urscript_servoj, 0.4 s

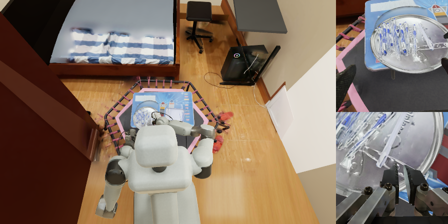R joints -16 70 -53 79 88 -30 42, 533 48 54, 45 20 -87, 41 -91 0, 12. L joints 91 -70 -24 -115 -16 25 -5, 424 211 143, 81 -10 -57, -13 -99 -1, 100. Camera -175 -33 1535, 47 -3 -88, -6 -100 0
servoj([-0.2747, 1.2156, -0.9206, 1.3709, 1.5310, -0.5259, 0.7381]) # right
rq_move(224) # right
servoj([1.5908, -1.2255, -0.4122, -2.0108, -0.2853, 0.4410, -0.0942]) # left
rq_move(0) # left

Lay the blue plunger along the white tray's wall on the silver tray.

servoj([-0.1049, 1.0600, -1.1287, 1.4023, 1.4060, -0.5526, 0.3509]) # right
rq_move(226) # right
